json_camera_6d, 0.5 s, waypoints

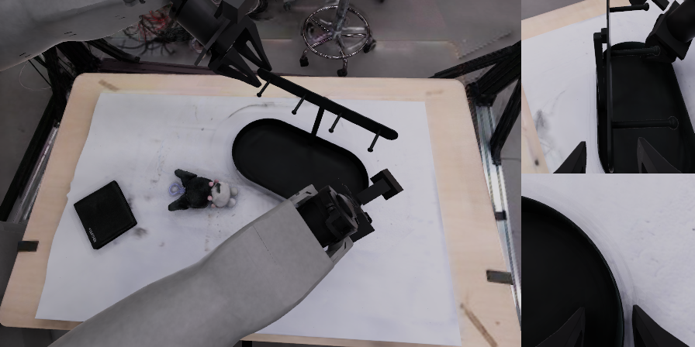R 172 74 535, 44 7 90, 49 82 -30, 33. L -1 -167 449, 74 57 36, -52 82 -25, 34. Camera 555, -3 -33 -94
{"right": {"position": [0.172, 0.074, 0.535], "rotation": [0.753, -0.572, -0.325, 0.491, 0.818, -0.301], "gripper": 0.033}, "left": {"position": [-0.001, -0.167, 0.449], "rotation": [0.436, -0.002, -0.900, -0.515, 0.820, -0.251], "gripper": 0.034}}

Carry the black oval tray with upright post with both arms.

{"right": {"position": [0.174, 0.077, 0.535], "rotation": [0.755, -0.569, -0.325, 0.489, 0.820, -0.298], "gripper": 0.000}, "left": {"position": [-0.001, -0.166, 0.449], "rotation": [0.435, -0.002, -0.900, -0.517, 0.818, -0.251], "gripper": 0.000}}
